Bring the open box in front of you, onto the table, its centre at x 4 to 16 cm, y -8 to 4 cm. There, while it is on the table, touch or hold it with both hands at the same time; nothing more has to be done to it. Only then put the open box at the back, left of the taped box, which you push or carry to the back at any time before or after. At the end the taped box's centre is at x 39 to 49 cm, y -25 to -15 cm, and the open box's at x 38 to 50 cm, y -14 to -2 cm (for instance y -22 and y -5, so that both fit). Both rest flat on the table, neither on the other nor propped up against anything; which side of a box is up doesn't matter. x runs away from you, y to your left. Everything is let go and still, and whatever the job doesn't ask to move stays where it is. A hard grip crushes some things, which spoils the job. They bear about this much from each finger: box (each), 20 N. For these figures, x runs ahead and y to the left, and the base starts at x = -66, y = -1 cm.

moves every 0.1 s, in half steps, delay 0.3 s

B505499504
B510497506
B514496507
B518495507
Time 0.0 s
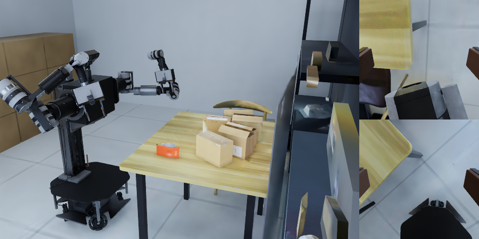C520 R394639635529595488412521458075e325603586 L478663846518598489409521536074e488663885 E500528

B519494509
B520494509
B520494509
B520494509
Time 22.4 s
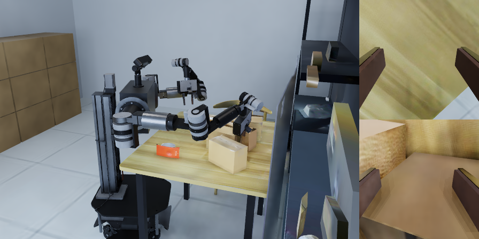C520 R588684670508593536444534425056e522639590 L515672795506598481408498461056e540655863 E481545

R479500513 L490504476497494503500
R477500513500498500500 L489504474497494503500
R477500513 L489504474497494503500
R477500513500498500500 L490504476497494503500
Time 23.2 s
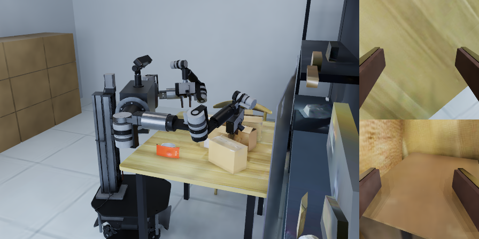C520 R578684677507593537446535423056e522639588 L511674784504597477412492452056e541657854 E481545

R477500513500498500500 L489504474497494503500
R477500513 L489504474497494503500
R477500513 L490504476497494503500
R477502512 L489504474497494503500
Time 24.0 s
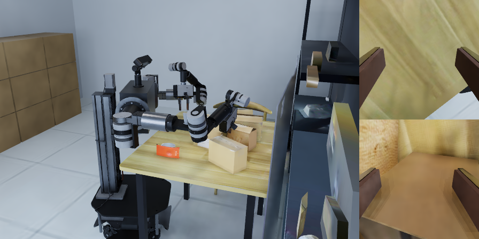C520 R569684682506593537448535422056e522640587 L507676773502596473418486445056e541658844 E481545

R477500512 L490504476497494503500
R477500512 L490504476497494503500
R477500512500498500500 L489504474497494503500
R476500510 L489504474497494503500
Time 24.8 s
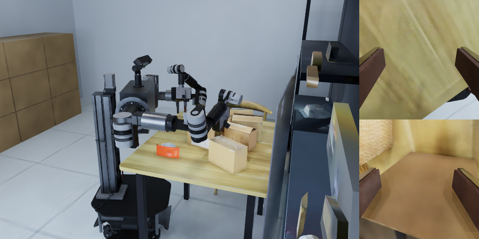C520 R559684687506593537449535421056e521639587 L502677763501595469423481439056e541661836 E481545

R476500510 L490504476496494502500
R476500510 L488504475497496503500
R476500510 L489504474497494503500
R476500510 L490504476499494503500
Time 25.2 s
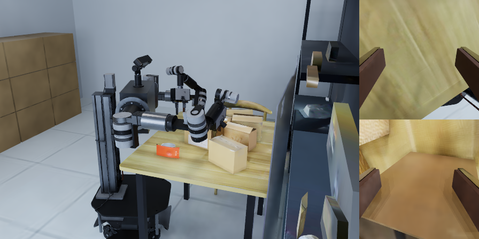C520 R555684689506593537449535421056e521639587 L501678758501594467426478436056e541661832 E481545

R474500511 L489504474499494503500
R476500510 L489504474497494503500
R480500508 L492504480497496503500e500490500
R479500506 L492504481497494503500e502484504
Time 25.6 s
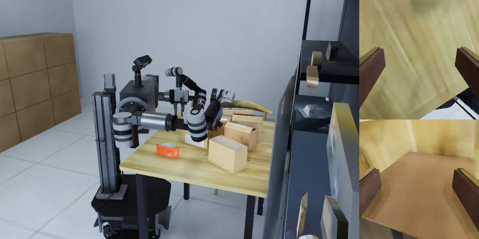C520 R549684692506593537449535421056e521639587 L498679752500594465430475433056e540662828 E481545

R475500508500502500500 L494504479498492501500
R474500511 L490504476498494501500
R476500510 L489504474497496503500
R476500510 L489504474497494503500
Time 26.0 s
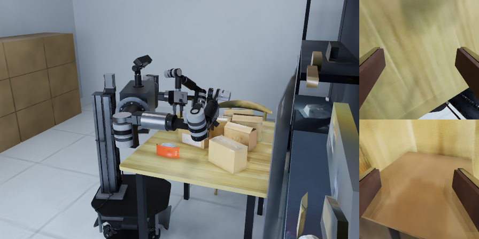C520 R544684693506593537448535422056e521638587 L496680747500593463434472430056e540661826 E481545

R473500509 L489504474497494503500e500484496
R475500508500502500500 L490504476497494503500e502480499
R481500508 L495504483498494501500
R491500504 L493504483498496501500
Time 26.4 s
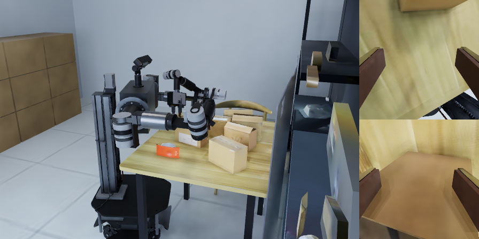C520 R539684696506593537448535422056e522637588 L494681741499592461437469429056e539660823 E481545

L492502481499496503500
L493502483499496503500e502482499
L494502485e502478504
L497502488498496501500
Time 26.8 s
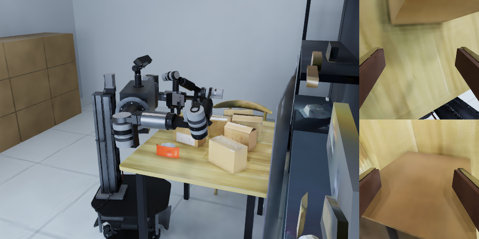C520 R536684697506593537448535422056e522637588 L493682738500591460441467427056e539658822 E481545

L495502487
L495502489498498501500
L496502491e502480504
L496502491501498502500e502476506
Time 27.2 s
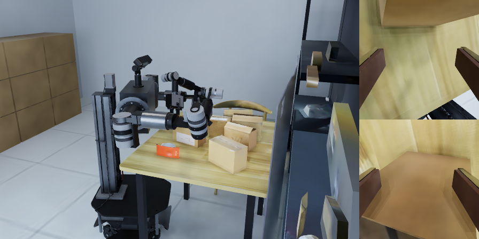C520 R536684697506593537447535422056e522637588 L491682734499591458443465425056e539655821 E481545

L500500494500496500500
L498500494
L498502494
L498502494499498503500
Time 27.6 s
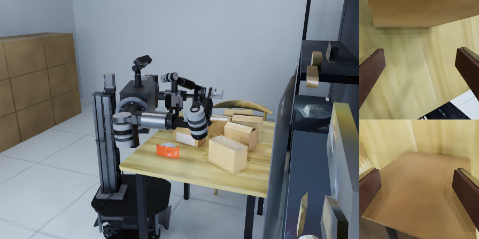C520 R536684697506593537447535422056e522637588 L491682732499591458444464425056e539654821 E481545

L498500494e501480508
L498500494e501472508
L500500496
L498500496
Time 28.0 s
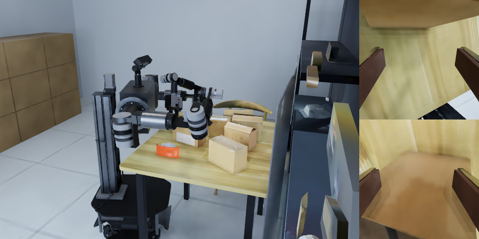C520 R536684697506593537447535422056e522637588 L490683731499590457446463425056e539653821 E481545

L498500496500498500500
L498500496
L498500496e500482506
L498500494498498501500e501480508
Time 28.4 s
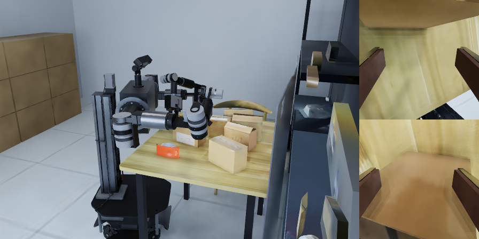C520 R536684697506593537447535422056e522637588 L490683730499590457446463424056e539650821 E481545

L500500496
L500502496
L498500496
L499500498
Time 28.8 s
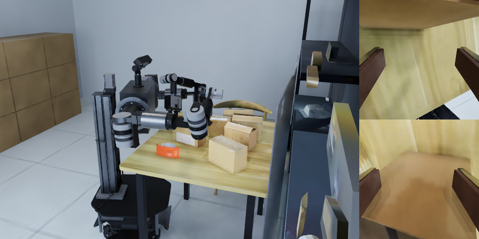C520 R536684697506593537447535422056e522637588 L489683729499590456447463424056e539648822 E481545

hold
Le500488504
Le500488504
hold
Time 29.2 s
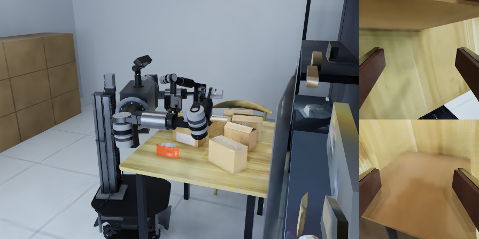C520 R536684697506593537447535422056e522637588 L489683729499590456447463424056e539647821 E481545

hold
hold
L503500497
L507500495
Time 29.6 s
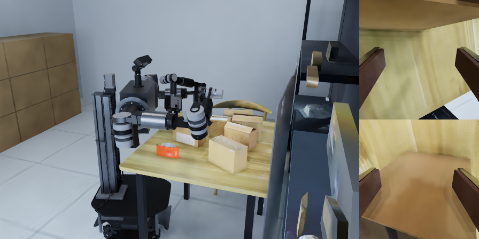C520 R536684697506593537447535422056e522637588 L489683729499590456447462424056e539647822 E481545

L507500495
L505500496
L505500496e500486506
L505500496e501482508
L507498497500498500500
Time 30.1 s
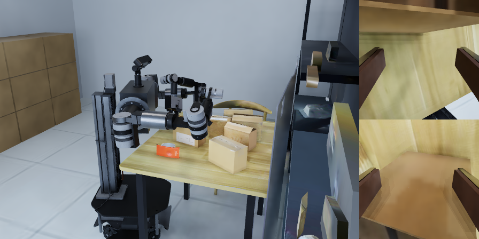C520 R536684697506593537447535422056e522637588 L490683728499590456447463424056e539646822 E481545

L506498498
L504500498
L504500498
L504500498
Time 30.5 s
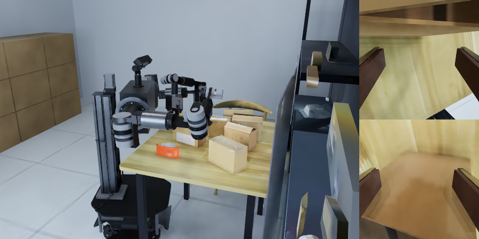C520 R536684697506593537447535422056e522637588 L491683727500590456448462424056e539645823 E481545

L505500496
L505500496e500486504
L504500498e500484506
L506500498
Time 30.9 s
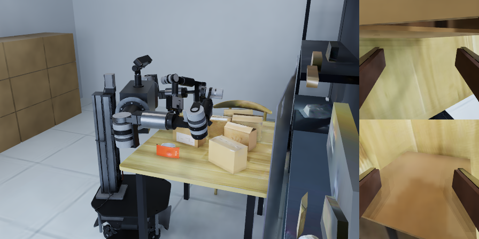C520 R536684697506593537447535422056e522637588 L492683726500590456448462423056e539645823 E481545

L503500497
L504498498
hold
hold
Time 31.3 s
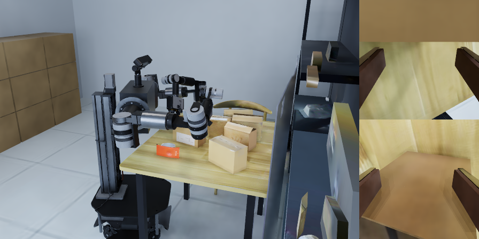C520 R536684696506593537447535422056e522637588 L493683726499590456448462423056e539643824 E481545

hold
hold
L504500498
L503500497
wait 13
R509500494
R519500488
R511500491
R510490492 L506500498
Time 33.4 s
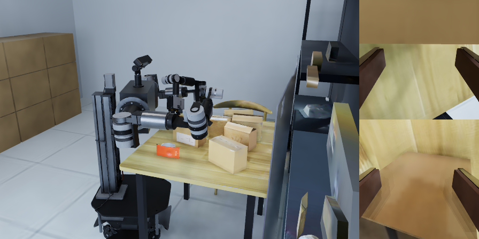C520 R537684696506593537448535422056e522637588 L493683725499590456448462423056e539643824 E481545

R513480490 L510500494
R514478492 L511500491
R514478492 L511500491e499488503
R513478490 L511500491e500486504
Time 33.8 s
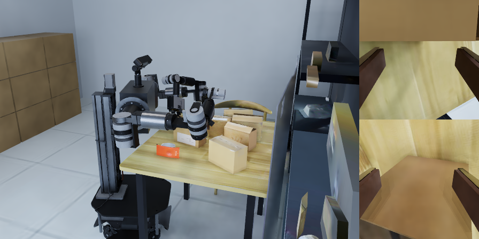C520 R540682694506593537447535422056e521636587 L495683725500590456448462423056e539643824 E481545

R513476490 L512498493
R515476490 L512500493
R510486494 L507500495
R509486494 L507500495499498498500
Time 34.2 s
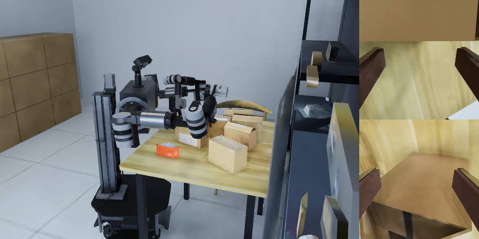C520 R542678692506593537447535422056e521634587 L497683723500590456448462423056e539642824 E481545

R512480493 L511500491
R514476492 L513500490498498496500
R513476490 L513500490498496494500
R514478492 L511500491e498484501
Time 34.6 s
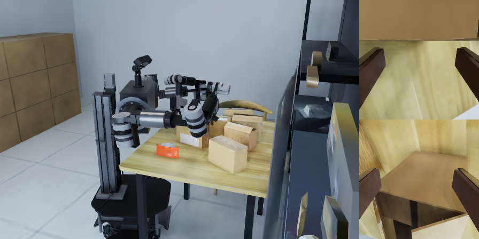C520 R545674690506593537447535422056e520632586 L499683721501590456448463423056e539641824 E481545

R514476492 L513498490498498496500e498482501
R513476490 L516498491498498494500
R509486494 L509500494
R510486494 L510500494499498498500
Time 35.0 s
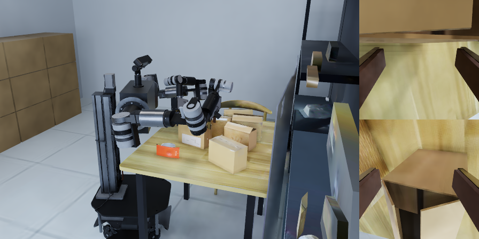C520 R548669688506593537447535422056e520630587 L502683719505589455448463423056e539640823 E481545

R515482490 L515500490498496496500
R517480489 L515500490
R515480490 L515500490498498496500
R515480490 L515500490
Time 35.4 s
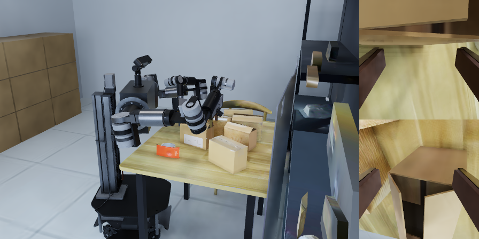C520 R551665687506593537447535422056e519628587 L505683717508588454449464422056e539639823 E481545

R518480491 L515500490498498496500e497484499
R518480491 L516500487498496494500e497482497
R512484493 L514498492
R498492486 L513500490499498498500
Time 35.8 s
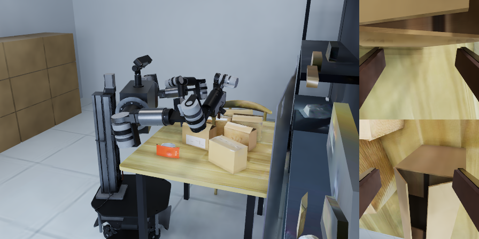C520 R554661684506593537447535422056e519627587 L508683715511587453449464422056e539638822 E481545

R491494478 L519500488498498496500
R490494474 L521500487
R490494474 L522500485499498496500
R490494476 L520500485
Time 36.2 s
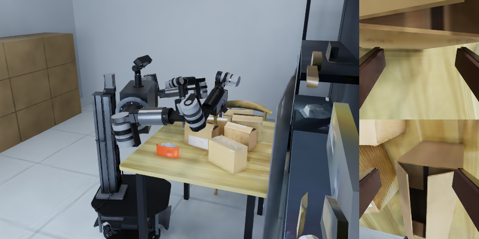C520 R555659681506593537448535422056e518625585 L512683712514587452450465421056e538637822 E481545

R490494476 L521500487499498496500
R490494474 L522500485498498494500e497486497
R492496480 L517500489e497484497
R492496480500500500507 L518498491500498496500
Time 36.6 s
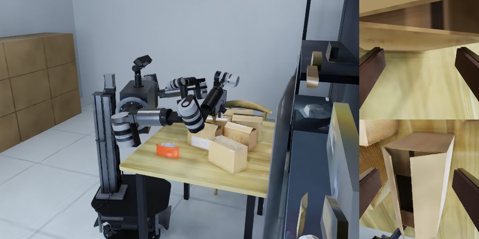C520 R553658676506593537448535422056e516625581 L516683710517586451450465421056e538636821 E481545

R490494476500500500507 L521500487
R490494476 L521500487499498496500
R490494476 L521500487
R490494474 L520500485499498496500
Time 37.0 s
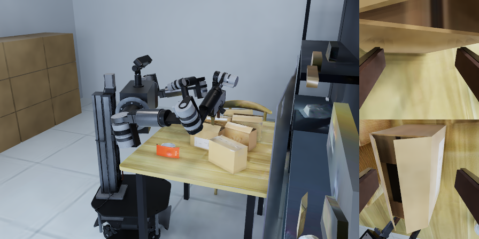C520 R550657672506593537447535422061e514625577 L521683707520585451449466421056e538635820 E481545

R490496474 L521500487
R490494474 L523500487499498496500
R492494480 L517500489e497484499
R492496480 L515500490e497482499
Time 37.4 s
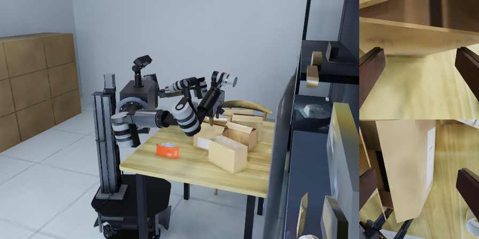C520 R548656666506593537447535422062e511625572 L526683703523584450450467420056e537634819 E481545

R490496476 L523498488499498498500
R490494474 L523500487
R490494476 L521500487499500498500
R490494476 L523500487
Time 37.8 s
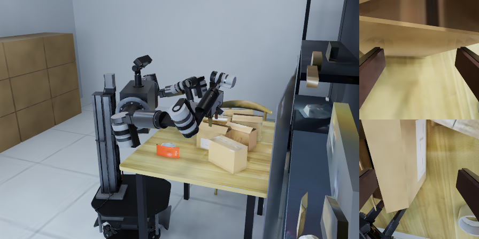C520 R546655661506593537447535422062e509625568 L530683701525583450450467420056e537633818 E481545

R490494476 L521500487
R490494474 L521500487499500498500e496488495
R491496478 L517500489e497486497
R492496480500500500508 L518500491
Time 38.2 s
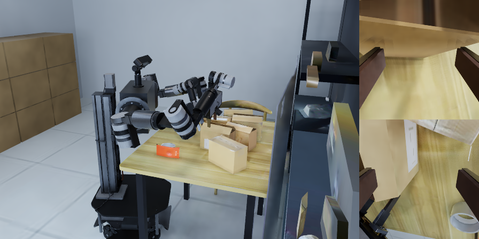C520 R544654656506593537447535422062e506626564 L535683698526582449450467420056e536633817 E481545

R490494476500500500508 L522500489
R490494476 L523500487
R490494476 L521500487
R490494474 L521500487
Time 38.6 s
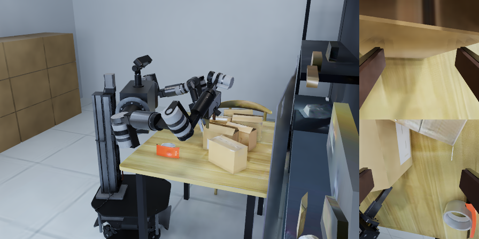C520 R541653651506593537447534422069e503626560 L539683696527582449449467420056e536632816 E481545

R490494474 L521500487
R490494474 L521502487e494488491
R492496480 L518502491e495486493
R493496481 L519498493
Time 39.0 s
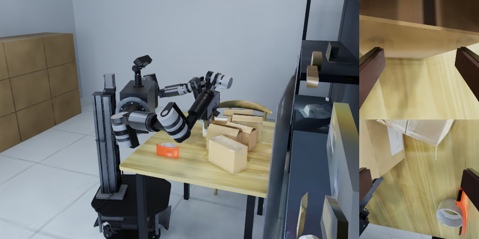C520 R539652645506593537447534422070e499626556 L544683692527582449449467420056e535632814 E481545

R490496476 L521498487
R490494474 L523500487
R490494476 L521502487
R490494476 L521500487
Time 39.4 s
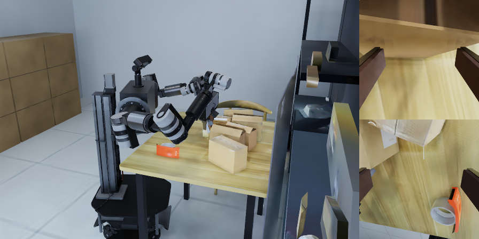C520 R537651640506593537447534422070e496626553 L549683690527582449449467420056e534631812 E481545

R491496478 L519500488
R493496481 L515500490
R493496483 L514500492e495486493
R494496485 L512500493e496484495
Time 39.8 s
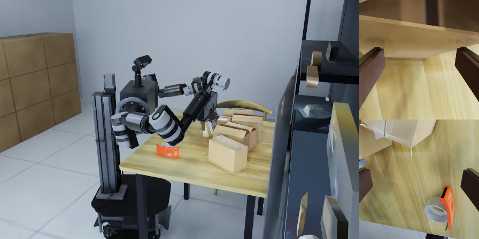C520 R535650635506593537447535422070e492626550 L554683687527582449449467420056e534631810 E481545

R497498493 L502494499
L493492505
L491492506
L491492506
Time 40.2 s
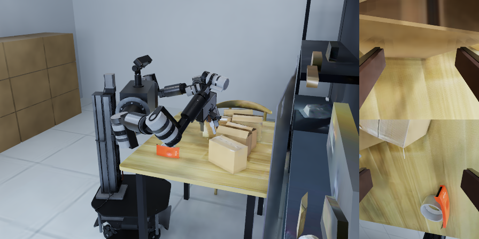C520 R533649632506593537447535422070e490627548 L556683686527582449449467420056e533630808 E481545

L493492505
L494494502
L494496502e498480505
L496494501500500500519e495478504
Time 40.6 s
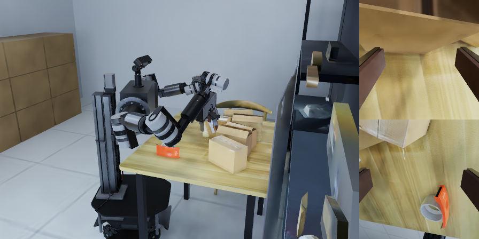C520 R533649632506593537447535422070e490627548 L554681687527582449449467420056e533628809 E481545

L501492502500500500519
L501492502500500500506
L501492502
L500494500
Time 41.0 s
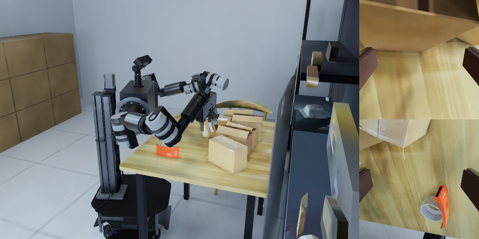C520 R533649632506593537447535422070e490627548 L553680688527582449449467420074e532625810 E481545

L500496500
L500494500
L500494500e496484501
L500494500e496482501
